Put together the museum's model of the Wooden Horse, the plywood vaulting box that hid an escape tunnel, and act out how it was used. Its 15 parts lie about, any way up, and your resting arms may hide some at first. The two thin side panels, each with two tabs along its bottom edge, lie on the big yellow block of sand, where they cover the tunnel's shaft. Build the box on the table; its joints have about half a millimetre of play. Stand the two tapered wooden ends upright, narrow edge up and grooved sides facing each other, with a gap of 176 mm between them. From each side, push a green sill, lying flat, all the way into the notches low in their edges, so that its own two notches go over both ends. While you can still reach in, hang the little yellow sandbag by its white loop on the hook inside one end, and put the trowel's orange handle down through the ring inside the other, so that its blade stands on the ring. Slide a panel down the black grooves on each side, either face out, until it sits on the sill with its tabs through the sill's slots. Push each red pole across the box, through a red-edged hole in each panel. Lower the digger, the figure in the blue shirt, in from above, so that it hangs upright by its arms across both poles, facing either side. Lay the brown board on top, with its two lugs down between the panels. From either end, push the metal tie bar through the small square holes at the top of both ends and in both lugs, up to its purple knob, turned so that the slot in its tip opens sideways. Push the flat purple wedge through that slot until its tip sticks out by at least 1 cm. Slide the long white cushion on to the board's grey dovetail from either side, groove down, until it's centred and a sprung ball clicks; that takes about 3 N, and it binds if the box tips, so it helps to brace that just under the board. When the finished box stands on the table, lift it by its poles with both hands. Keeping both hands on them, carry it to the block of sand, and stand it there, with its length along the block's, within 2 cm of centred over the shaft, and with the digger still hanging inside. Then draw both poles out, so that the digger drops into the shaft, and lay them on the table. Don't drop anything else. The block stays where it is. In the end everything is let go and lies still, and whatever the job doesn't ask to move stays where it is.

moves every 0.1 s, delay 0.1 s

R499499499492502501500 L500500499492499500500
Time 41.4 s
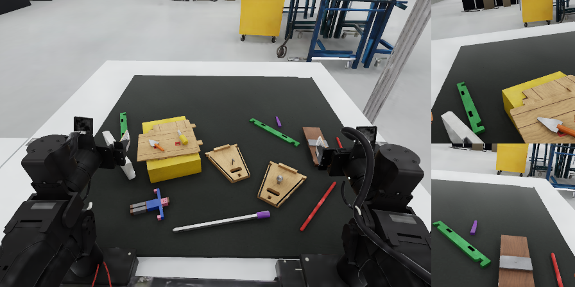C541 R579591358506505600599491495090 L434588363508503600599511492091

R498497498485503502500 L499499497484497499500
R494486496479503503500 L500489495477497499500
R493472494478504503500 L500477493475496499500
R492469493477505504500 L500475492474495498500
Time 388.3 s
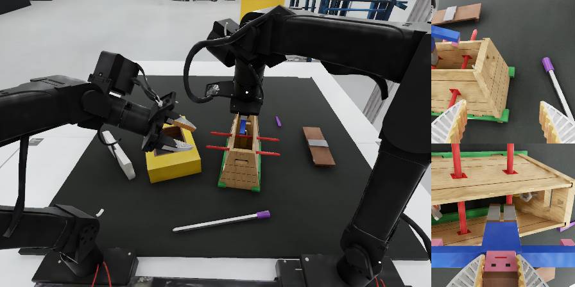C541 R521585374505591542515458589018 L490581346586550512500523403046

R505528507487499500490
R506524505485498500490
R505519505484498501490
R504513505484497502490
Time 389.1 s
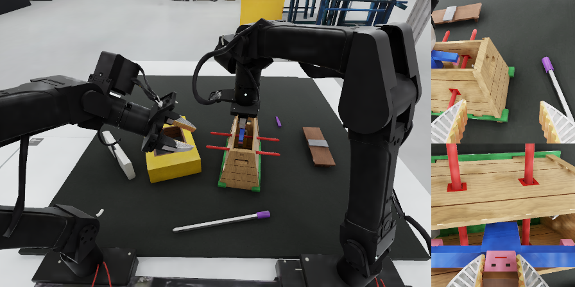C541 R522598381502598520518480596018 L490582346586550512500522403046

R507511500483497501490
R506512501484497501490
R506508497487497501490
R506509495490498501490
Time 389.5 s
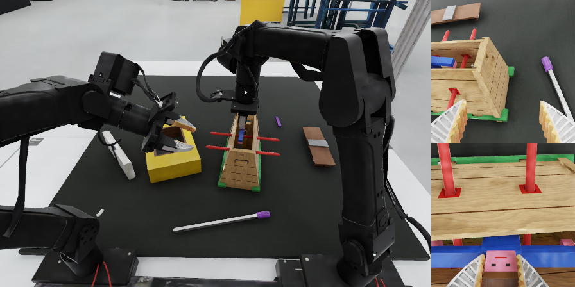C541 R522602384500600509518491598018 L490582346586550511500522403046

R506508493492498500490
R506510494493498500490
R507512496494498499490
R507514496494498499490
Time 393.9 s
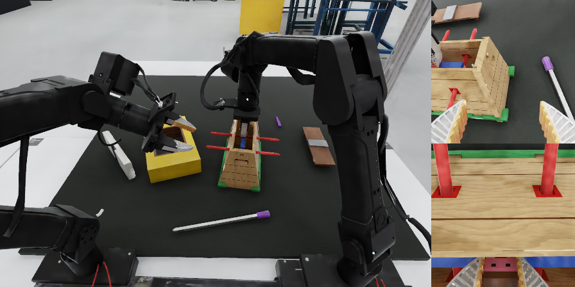C541 R523609383499600501517499599018 L490582346586550512500522403046

R500511498
R500508499
R500506499
R500505499
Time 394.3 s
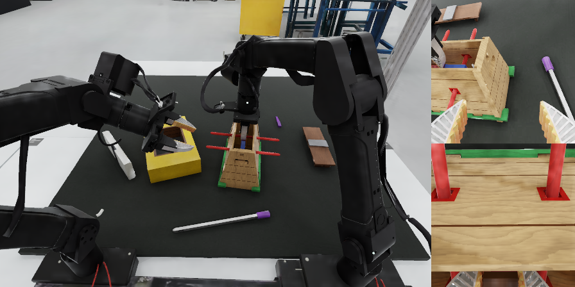C541 R524611383499600501517499599018 L490582346586550512500522403046

R500504499
R500504498
R500502499
hold
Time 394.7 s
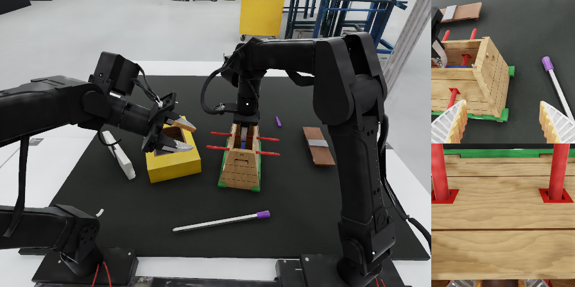C541 R524612383499600501517500599018 L490582346586550512500522403046

R500500499500500501519
R500500499500500501519
R500500500500500500516
R500497501
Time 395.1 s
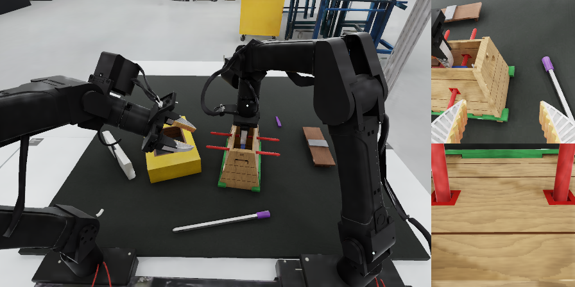C541 R524613382499600500517500599035 L490582346586550512500522403046

R500496502
R500496502
R500496501
R500496501
R500496502
R500496502
R500496502
R500497500
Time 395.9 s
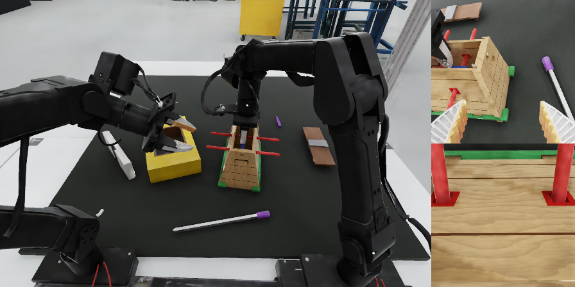C541 R523612383499600501517500599035 L490582346586550512500522403046

hold
R501499499
R502499499
R502500499
R501501499
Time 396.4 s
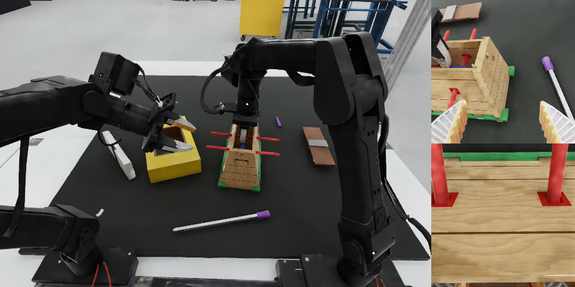C541 R523612383498600501517499599035 L490582346586550512500522403046

hold
R502493496498500499500
R503484494497500499500
R502475495
R501472495
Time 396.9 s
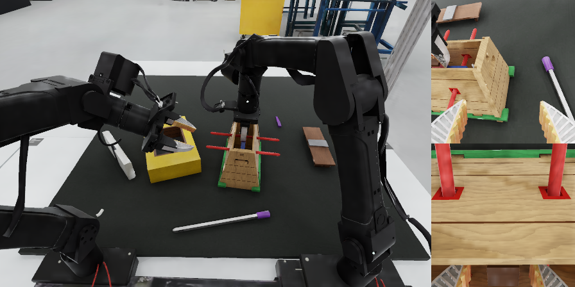C541 R523608383499600500517500599035 L490582346586550512500522403046

R501478496498500500500
R501486496
R508491489497500499540
R514491484498500499540
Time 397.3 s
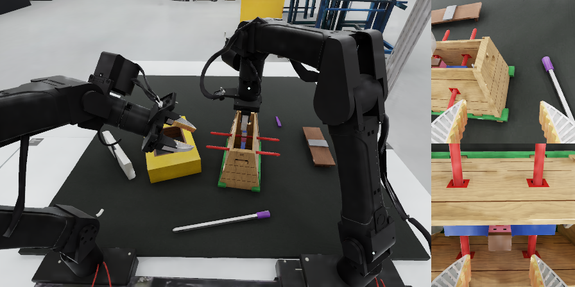C541 R523600383498600502517499599044 L490582346586550512500522403046

R523487479499503500534
R533481475500506501514
R540479483502512502507
R543482491503517503500
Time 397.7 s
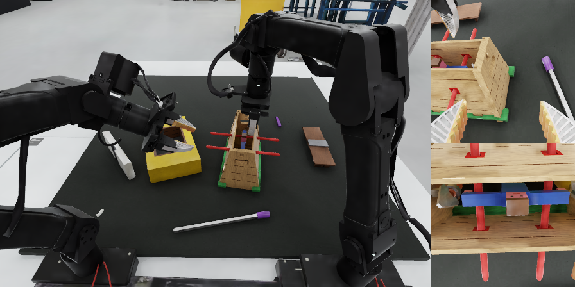C541 R530595378498600502520498598087 L490582346586550512500522403046

R532492496501514503500
R531497500501517503500
R532498503502519504500
R526499503502517504500
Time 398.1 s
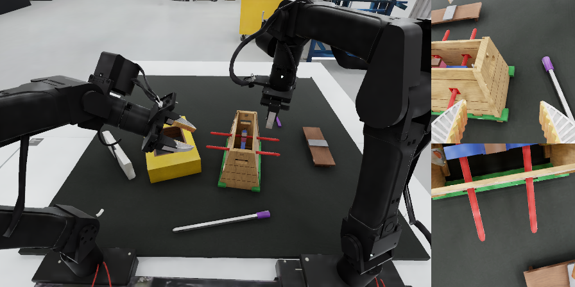C541 R542589377497600506535495594087 L490582346586550512500522403046

R528499508505520506500
R526502512507522507500
R528512515508526508500
R529517519509528509500
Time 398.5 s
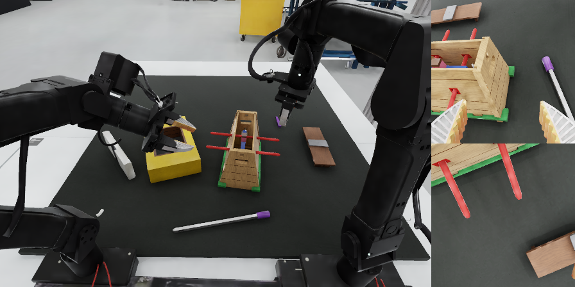C541 R553589379496599510553493585087 L490582346586550512500522403046

R526521521510528509500
R525522523511528509500
R525521524512528509500
R526520525513529509500
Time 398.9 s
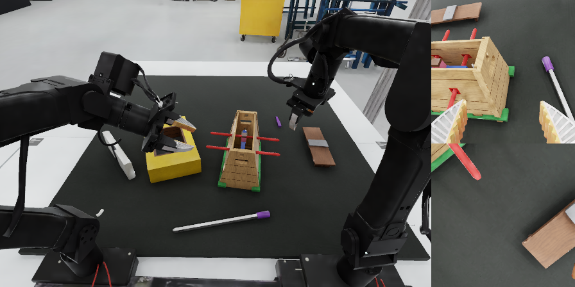C541 R563594381496599515572493569087 L490582346586550512500522403046

R526519526513529509500
R527519526513529509500
R528519526513529508500
R529519525513529508500
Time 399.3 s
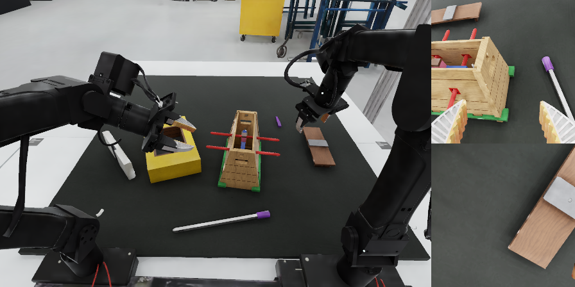C541 R574602385497597523590493542087 L490582346586550512500522403046

R529519524514529507500
R530520524513529507500
R529522524513528507500
R529522525512526506500
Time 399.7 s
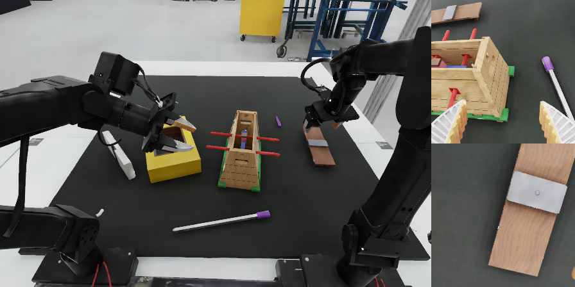C541 R584608389500595531599495515087 L490582346586550512500522403046

R520520520509519505500
R515524519507514504500
R511528517505510503500
R509529514503508503500
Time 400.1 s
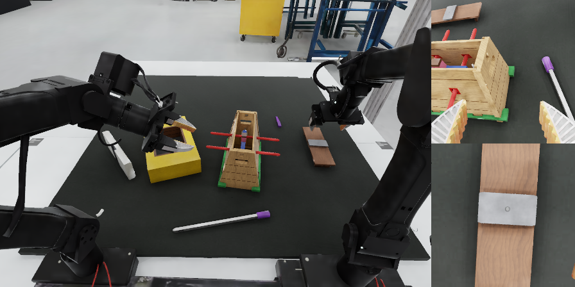C541 R590611393503593538600498497087 L490582346586550512500522403046

R507529512502506502500
R504526511502504501500
R502525510502503501500
R502525509
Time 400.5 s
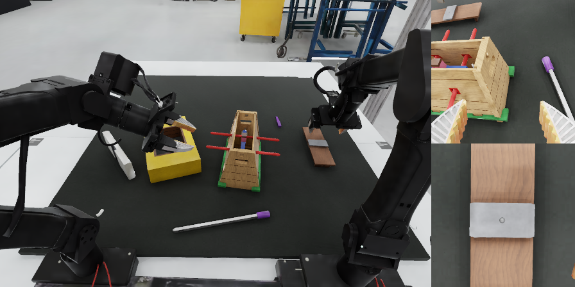C541 R591615396504592538600499494087 L490582346586550512500522403046

R501524508
R501524506501501501500
R500524505
R500523504500501501500
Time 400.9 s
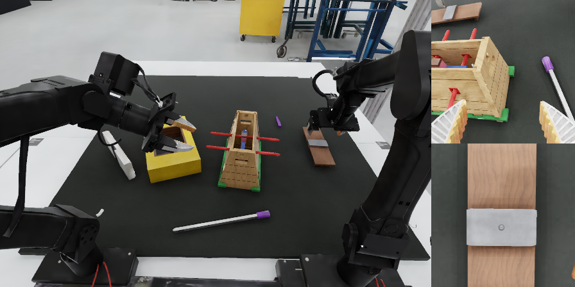C541 R591618397504592538600499493087 L490582346586550512500522403046

R500520504
R500518504
R500516504
R500515504
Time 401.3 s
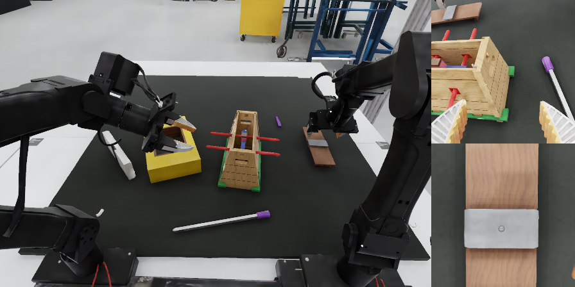C541 R591620397503593538600499493087 L490582346586550512500522403046

R500515503
R500515503
R499513502
R500507503
R500501503
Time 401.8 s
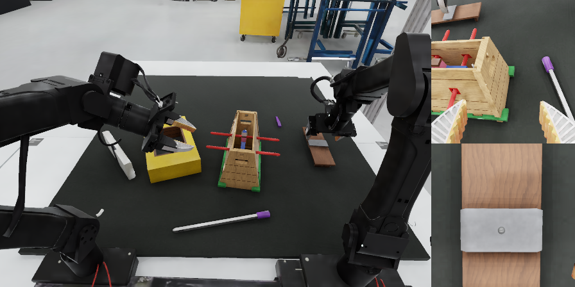C541 R591624397503593537600499493087 L490582346586550512500522403046

R500499503
hold
hold
R499501498
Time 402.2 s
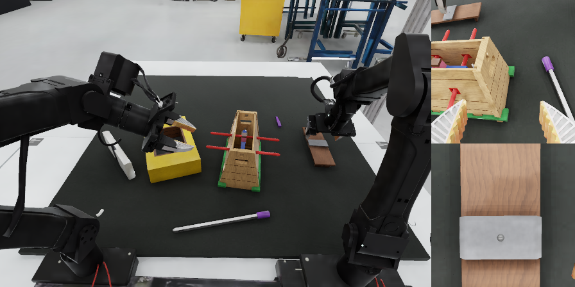C541 R591624398504592539600499492087 L490582346586550512500522403046

R499501498
R499501499
hold
hold
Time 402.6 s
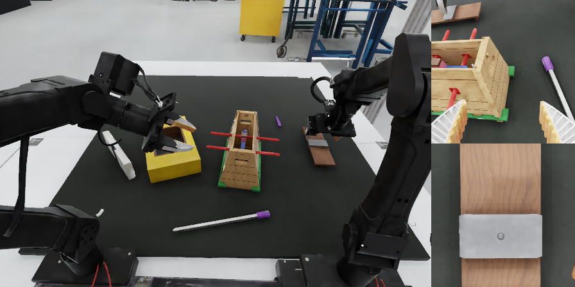C541 R591624398504592538600500492087 L490582346586550512500522403046

R500504504
R500508507501500500500
R500514510
R501514512
R502513511
R501507509
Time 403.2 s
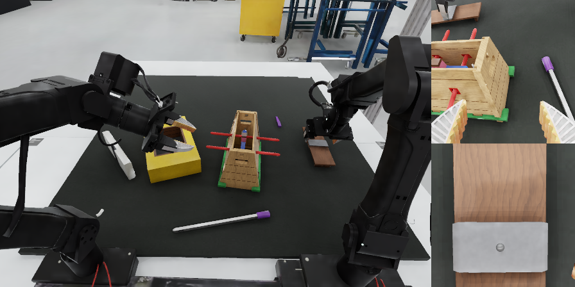C541 R592629399503593538600500492087 L490582346586550512500522403046

R501505508
R501504507
R501507507
R500508506
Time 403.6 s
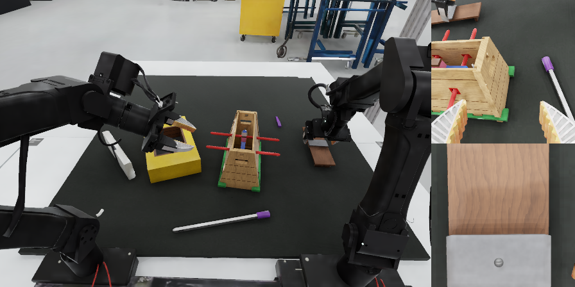C541 R592631401503592538600500491087 L490582346586550512500522403046

R500506505
R500505504
R500505503500500500500
R500505502
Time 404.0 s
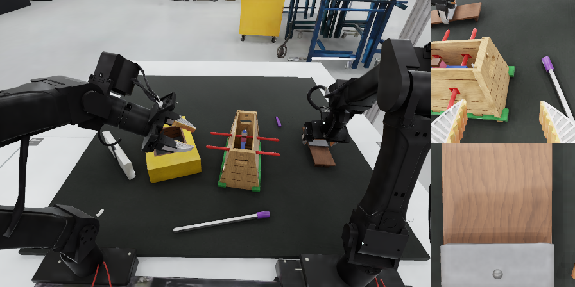C541 R592633402503592539600500491087 L490582346586550512500522403046

R499504502
R499501502
R500499503
R500499503
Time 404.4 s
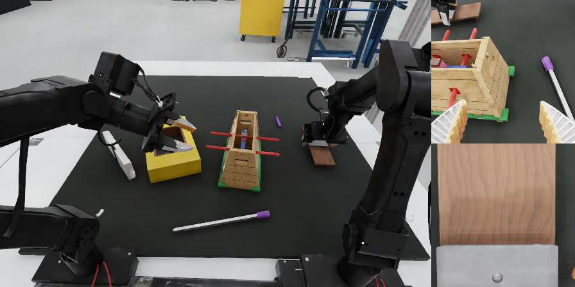C541 R592634402503593538600500491087 L490582346586550512500522403046

R499499503
R500499503
R500499503
R500498503
R500498503
R500497503
R500497503
R500498503
R500498503
R500498503
R500498502
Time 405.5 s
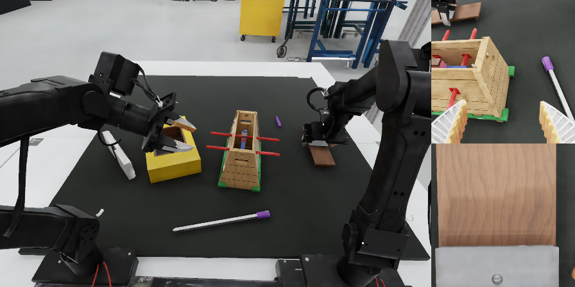C541 R592635402503593538600500491087 L490582346586550512500522403046

hold
hold
hold
R499499500500500500460
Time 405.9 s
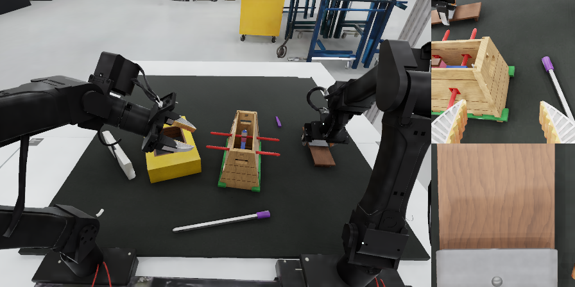C541 R592634402503592538600500491087 L490582346586550512500522403046

R499499500500500500460
R499500500500500500460
R500500500500500500460
R500500500500500500460
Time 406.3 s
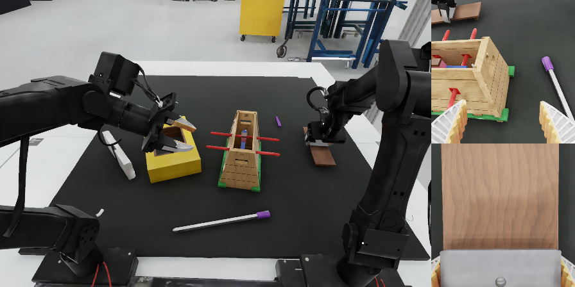C541 R592634402503592538600500491064 L490582346586550512500522403046

R500500500500500500460
hold
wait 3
R500491497499500500490 L502496504503493499540
R499483494497500500490 L503492508506487498540
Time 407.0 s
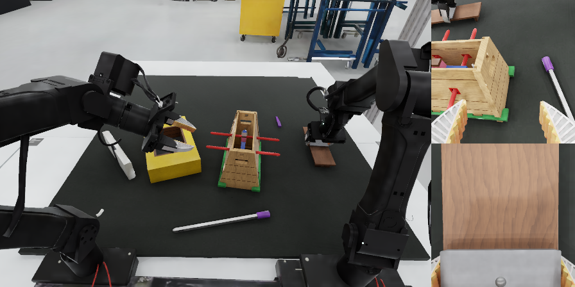C541 R592634402503592538600500491064 L490582346586550512501522403055

R499470493497500500490 L504488509510481496525
R498458492 L504483510514477494505
R491450489498501500490 L503481512515475493500
R485443487500502500490 L501480515515473492500
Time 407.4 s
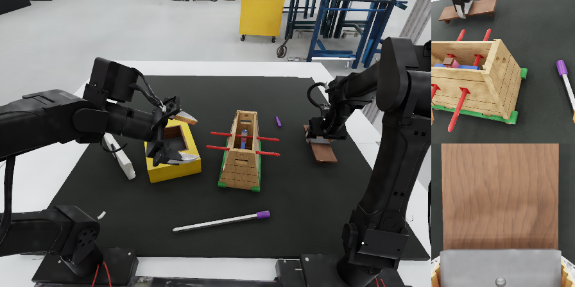C541 R592631402503593535600500491064 L491581345585548523511528405090

R485452487 L499481518512477493500
R481458484499503499490 L497481518511478493500
R478463481498504499490 L497481517511479493500
R473461480498505498490 L497481512512479493500
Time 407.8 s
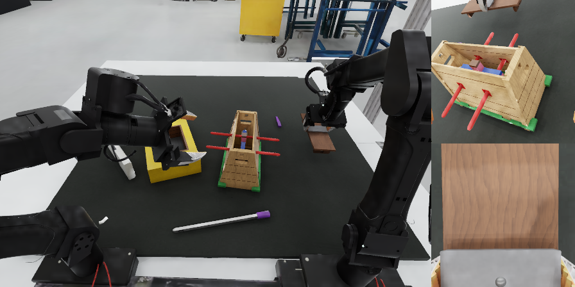C541 R585618401501593536600502492064 L493579346580541544529538412090

R481464483499504498490 L497482511510483493500
R483462484500505497490 L495481512510484493500
R484462483500506497490 L496482511509484493500
R478459481500505497490 L498482507510485492500
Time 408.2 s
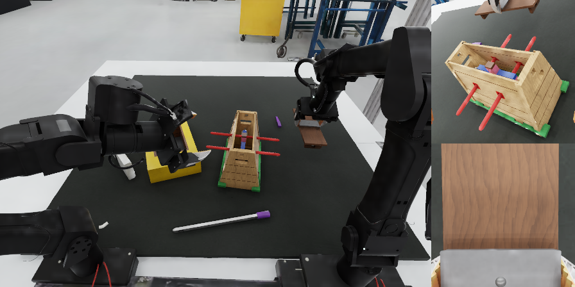C541 R576610399501594534600502490064 L495578346575536555538543418090

R482463483501504497490 L498482506509488492500
R483462483501505497490 L496484508507489493500
R483462482501506497490 L496484507506491493500
R478459481501506497490 L498486504505493494500
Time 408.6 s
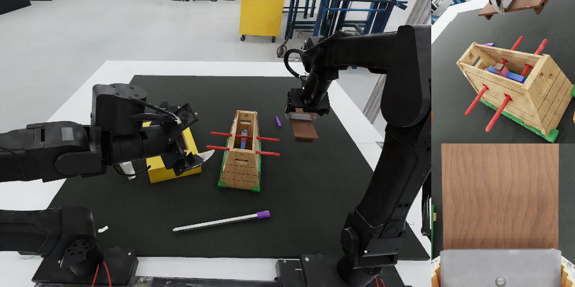C541 R566602396502594534599502489064 L496577346572532561544547423090

R484464482501505497490 L499488502504495495500
R483467482502506497490 L497488504504495495500
R481471481501506497490 L497489505503495495500
R474471481502506497490 L497489505503496495500
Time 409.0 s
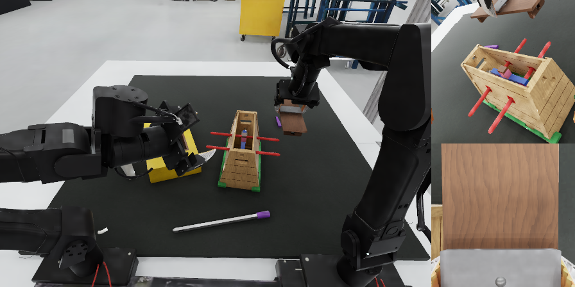C541 R556595394502594535599502488064 L496577346571531563546548425090

R482475484502505497490 L497489504503496495500
R483481484502506497490 L498490503502497495500
R483487483501507496490 L498491503502497496500
R474489482501507496490 L498492502502498497500
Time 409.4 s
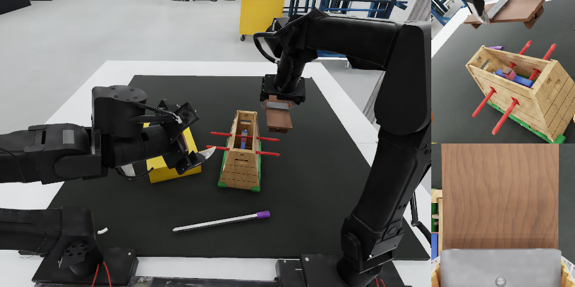C541 R545590391502593536599503487064 L496575346570529565548548427090

R479490485501506497490 L499495501
R480495488501506497490 L499498500
R482500489500506496490
R478502489500505495490
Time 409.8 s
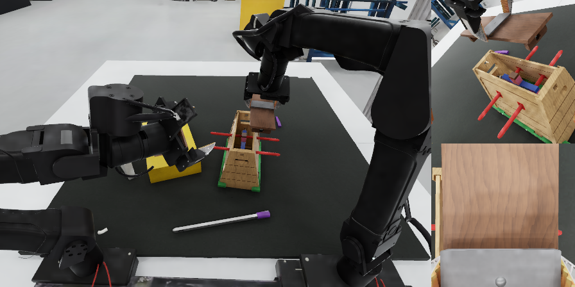C541 R533587388501592538599505486064 L495574347570526567551548428090

R482501490500504495490
R490502493500504495490
R496503496501504495490
R498504497501504495490
